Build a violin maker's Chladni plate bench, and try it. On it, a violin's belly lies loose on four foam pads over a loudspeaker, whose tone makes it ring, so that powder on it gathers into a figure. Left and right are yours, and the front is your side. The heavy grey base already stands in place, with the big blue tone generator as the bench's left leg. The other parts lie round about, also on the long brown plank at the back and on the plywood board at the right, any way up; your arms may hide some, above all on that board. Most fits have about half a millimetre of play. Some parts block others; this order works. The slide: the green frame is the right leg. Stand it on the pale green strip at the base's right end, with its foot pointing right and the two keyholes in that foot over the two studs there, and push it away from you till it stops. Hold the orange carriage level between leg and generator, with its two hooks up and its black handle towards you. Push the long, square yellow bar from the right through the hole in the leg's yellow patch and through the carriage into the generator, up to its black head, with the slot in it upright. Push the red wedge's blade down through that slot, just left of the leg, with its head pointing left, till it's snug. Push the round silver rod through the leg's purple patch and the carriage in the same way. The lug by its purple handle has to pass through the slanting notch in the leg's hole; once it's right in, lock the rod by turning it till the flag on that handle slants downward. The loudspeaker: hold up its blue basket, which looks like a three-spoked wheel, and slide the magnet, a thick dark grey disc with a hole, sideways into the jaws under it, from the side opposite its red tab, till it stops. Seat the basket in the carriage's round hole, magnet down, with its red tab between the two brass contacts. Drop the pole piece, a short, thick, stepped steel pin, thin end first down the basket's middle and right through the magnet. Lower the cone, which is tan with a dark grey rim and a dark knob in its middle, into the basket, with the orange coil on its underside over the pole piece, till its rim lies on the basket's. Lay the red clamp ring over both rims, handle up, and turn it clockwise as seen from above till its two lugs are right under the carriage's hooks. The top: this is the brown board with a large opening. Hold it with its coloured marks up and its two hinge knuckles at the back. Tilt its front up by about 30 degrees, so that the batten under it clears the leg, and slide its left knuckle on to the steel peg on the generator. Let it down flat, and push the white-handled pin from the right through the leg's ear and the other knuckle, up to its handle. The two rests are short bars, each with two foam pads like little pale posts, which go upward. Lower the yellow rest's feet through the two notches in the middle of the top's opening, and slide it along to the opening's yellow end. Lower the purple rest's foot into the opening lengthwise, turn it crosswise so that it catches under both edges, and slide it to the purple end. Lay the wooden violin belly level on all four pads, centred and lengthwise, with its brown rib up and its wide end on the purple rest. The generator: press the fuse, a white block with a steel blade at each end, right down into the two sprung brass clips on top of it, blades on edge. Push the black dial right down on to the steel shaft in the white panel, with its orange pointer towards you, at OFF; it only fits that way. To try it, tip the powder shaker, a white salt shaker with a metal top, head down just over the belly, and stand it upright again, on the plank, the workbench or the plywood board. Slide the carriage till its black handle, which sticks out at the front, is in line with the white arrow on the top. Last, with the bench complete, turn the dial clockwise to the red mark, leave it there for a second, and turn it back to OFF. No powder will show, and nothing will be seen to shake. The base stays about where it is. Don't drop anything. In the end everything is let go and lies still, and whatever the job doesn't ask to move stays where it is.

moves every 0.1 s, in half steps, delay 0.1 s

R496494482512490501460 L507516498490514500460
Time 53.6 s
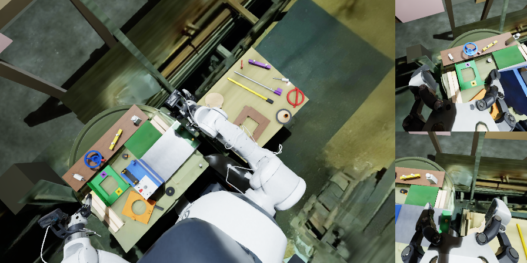C585 R472724306434559546558500582121e575716235 L370714200456555571585502552121e458709117

R489488464523478503460 L512534494483526499460
R489490452526474502460 L510540490479530501460
R491492453527476501460 L513542490477530500478
R490492450527474501460 L513540490477530500490
R489492449524474501471 L512540491477530500500
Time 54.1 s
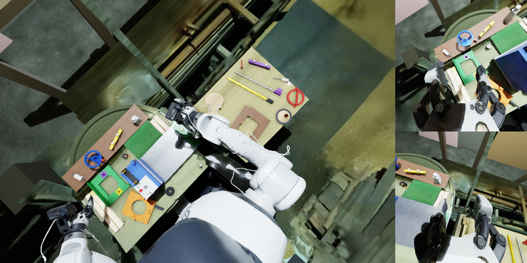C585 R469720297423546544540481590047e584713233 L374724198475568569596509526068e450705112

R489490452524474501487 L512540491477530500500e446458459
R489490452527474501500 L512540491480530500500e441450455
R491490453527474501500 L512544487477532500500
R490492450526474502500 L514544491477532500500
R489490452526474502500 L512540491477530500500e445454486
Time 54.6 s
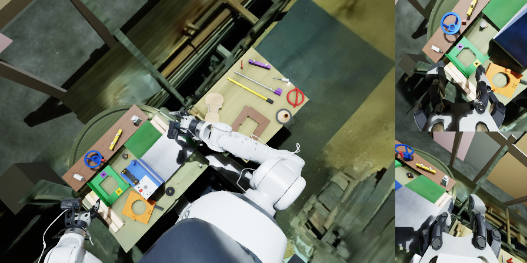C585 R466716286413534536520458589034e593707236 L378734196493580559599512496068e438696105

R490492450527474501500 L512538491477530500500e442448486
R489490452527474501500 L511540486476532502500
R489490449524474501500 L514540491480532500500
R489488452526474502500 L512538491480530500500e450454507
R489490452526474502500 L509538492477530500500e430422502
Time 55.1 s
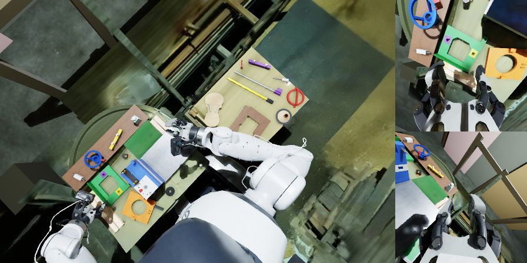C585 R463713274406525522502437578034e599702241 L382744194508589544594508467068e426686107

R489490452526474502500 L509540484475532503500
R489490452527474501500 L509540484476532502500
R490488454527474501500 L511540486477530500500
R488486453528474503500 L503538482475530503500
R488486453528474503500 L505536486478532503500
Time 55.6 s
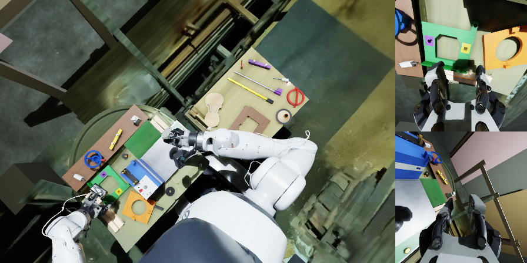C585 R460710263402519505487420558034e600698249 L386755191517596521581498441068e411668112

R490486454526476502500 L505536486478532503500
R490486454526476502500 L499518492485520503500
R489484452528474503500 L494504495493506502500
R488486453528474503500 L494498498
R490486454528474503500 Le493478510
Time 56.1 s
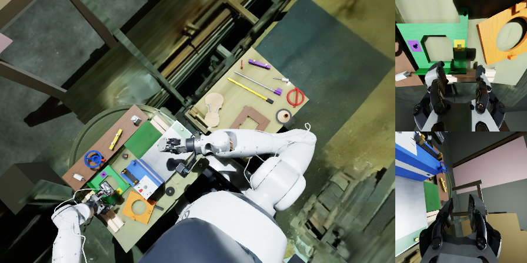C585 R458707252402518490479409536034e599696256 L386759189518598509572493431068e405659122

R493490472516484502500 Le490474513
R493490477514486501500
R492490471517484501500
R493488472516484502500
R496492482509490502500
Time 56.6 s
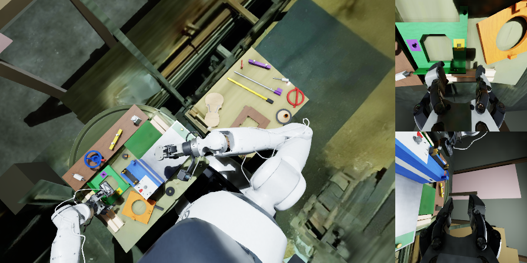C585 R456704244405520477477404515034e595695262 L386759189518598509572493431068e404655124

R498496486507492500500 Le494480511
R497496485509492502500 Le493476512
R497494485509492502500 L497498498
R497494485509492502500
R497494485509492502500
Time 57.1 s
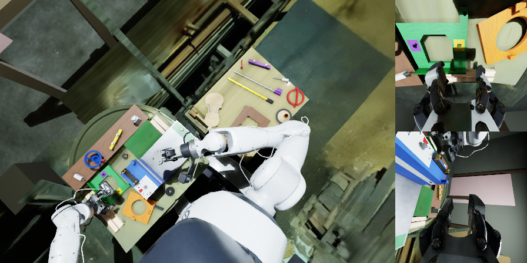C585 R455703241406520473477403507034e593695264 L386759189518598509572493431068e403653125

R498496483508492499500
R497496488506494499500 Le496482512
R498494493 Le496482512
R500498497
hold
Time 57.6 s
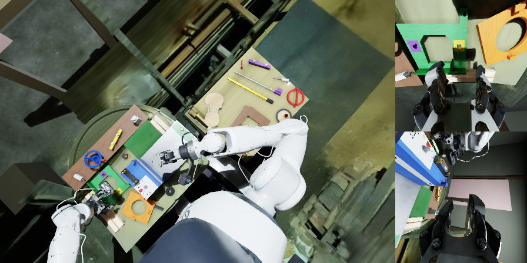C585 R454702239407522470477403501034e592695265 L386759189518598509572493431068e402651127

hold
hold
L504528505
L506550509502502501500
L509554504
L504534498
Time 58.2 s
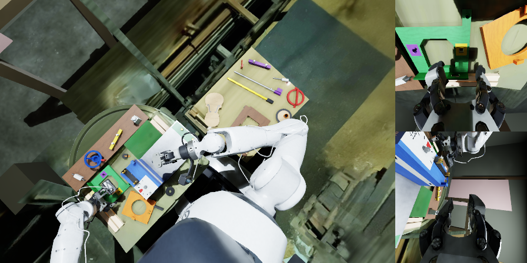C585 R454702239407522469477403501034e592695265 L387766192518598510571494430068e402653130

L504528498
L503528500e499502522
L506528499e499500522
L500522497
L498516499
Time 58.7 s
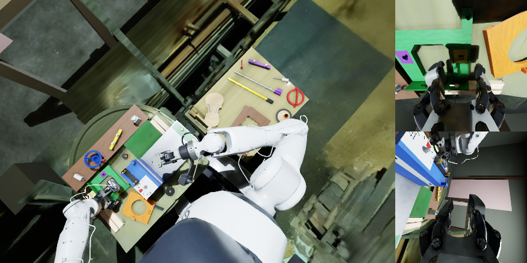C585 R454702239407522469477403501034e592695265 L388772192518598510571494430068e402656134

L501514496
L502514497
L502516497
L504518498e499498517
L502514497e498494516
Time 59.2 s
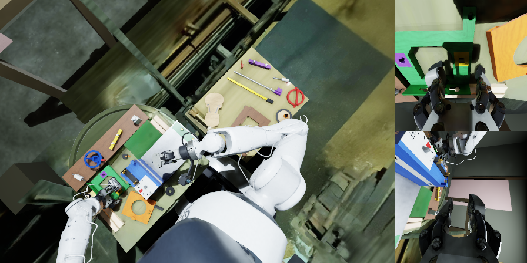C585 R454702239407522469477403501034e592695265 L389776192518598510572494430068e403657136

L498504496499500502460
L496500499502500501460
L497500498500500500460
L497500498500500500460
L497500498500500500460
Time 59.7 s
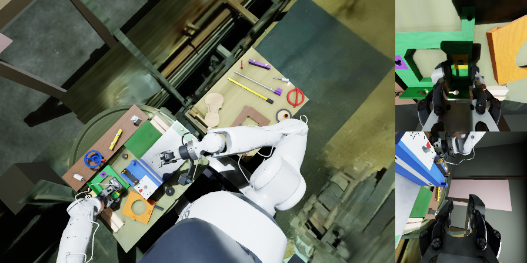C585 R454702239407522469477403501034e592695265 L389776192518598510571494430044e402657138

L498500499500498500460
hold
hold
hold
hold
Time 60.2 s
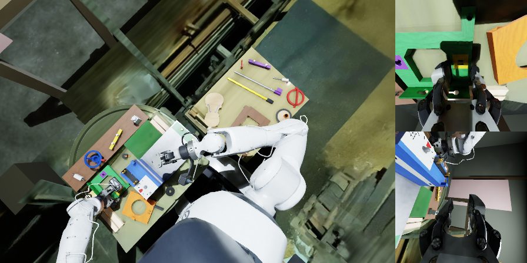C585 R454702239407522469477403501034e592695265 L389776192518598510572494431044e402655136

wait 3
L498470499
L498442499
L497416498501504498490
L500406493502506497490
L501398488504506495490
L505394484504508495490
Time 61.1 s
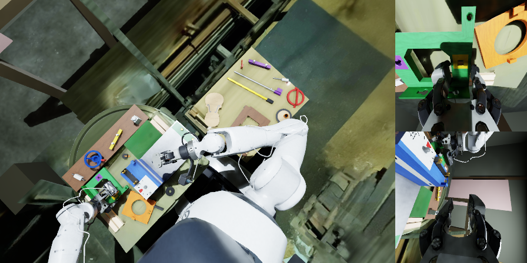C585 R454702239407522469477403501034e592695265 L390757188521597509569491429044e402645128

L513392492505508496490
L523392500505508494490
L536398515505510494490e508420493
L543404523504510495490
L555416534504510495490
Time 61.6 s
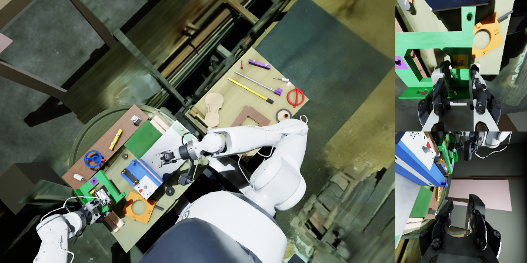C585 R454702239407522469477403501034e592695265 L398732189528595510564489424044e404631121

L563426543502510497490
L560444543501510496490e507448533
L554458541501508498490e507450540
L546466535500506500490
L551470536500506497490
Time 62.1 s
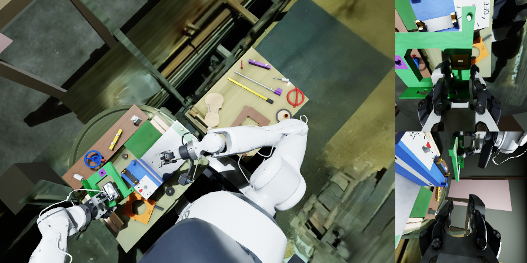C585 R454702239407522469477403501034e592695265 L412718199532594510559488420044e406618128

L550472540
L550474540501506498490
L550474543501508498490
L552476544501506498490
L548478539
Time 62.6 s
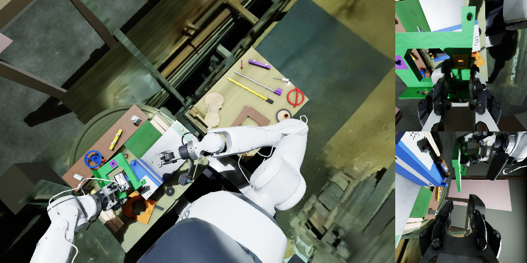C585 R454702238407522469477403501034e592695265 L426712210536593510556487418044e407612136

L529486525
L523488520501504498490
L524490521
L525490524
L519492517
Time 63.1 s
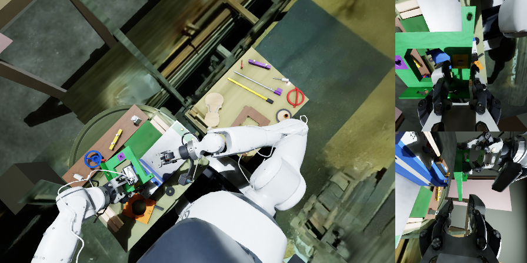C585 R454702238407522469477403501034e592695265 L433709216537592509554487417044e409609143

L515492514500502500490
L512492511
L510494513
L509494512502502501490
L509494512
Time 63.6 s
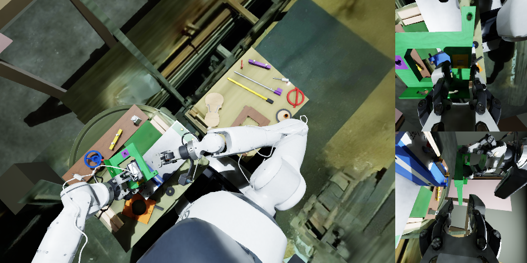C585 R454702238407522469477403501034e592695265 L436708219537592509554486417044e410608146

L510494510
L505496506
hold
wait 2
R480506490
R463512482
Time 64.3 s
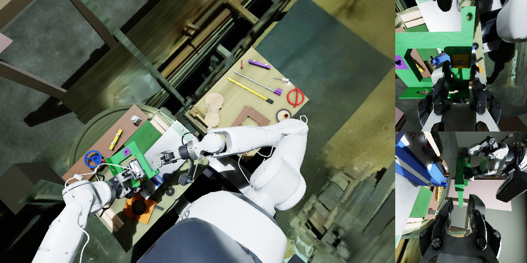C585 R453703238407522469477403501034e590697265 L438708220537592509553487416044e411607147

R459512481497498500500
R476508492
R481508495
R479508494
R479508491
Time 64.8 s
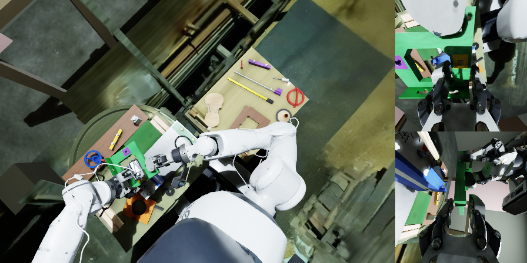C585 R447704234408521468477403502034e583702264 L437707220537592509553487416044e411607147

R487506498
R490506500
R487506500
R486506499
R487506498
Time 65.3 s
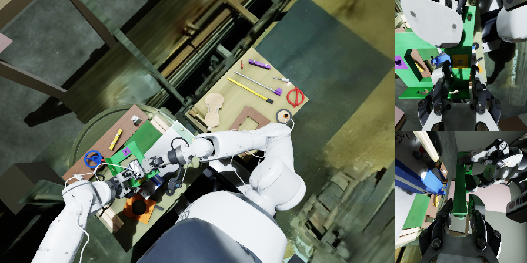C585 R443705233408521468477403502034e579704263 L437707220537592509553487416044e411607147

R487506498
R490504500
R495504504501502498466
R499504504501502498466
R499502502500500500479
